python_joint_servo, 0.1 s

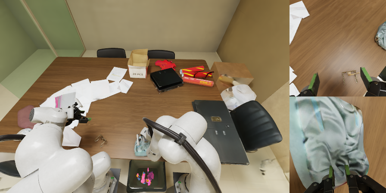R joints 63 22 -18 -157 -4 186 -53, 312 -28 81, 18 3 -98, 95 25 18, 25. L joints 37 -29 4 -156 -45 125 108, 372 456 373, 47 -39 -79, -63 -78 0, 88. Camera -91 -12 1187, 63 4 -77, 6 -100 -1
right.servo_j([1.091, 0.376, -0.309, -2.737, -0.067, 3.242, -0.932])
right.gripper.move(0.025)
left.servo_j([0.648, -0.510, 0.065, -2.718, -0.783, 2.177, 1.882])
left.gripper.move(0.088)

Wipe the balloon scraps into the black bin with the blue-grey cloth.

right.servo_j([1.087, 0.380, -0.302, -2.737, -0.067, 3.242, -0.931])
right.gripper.move(0.006)
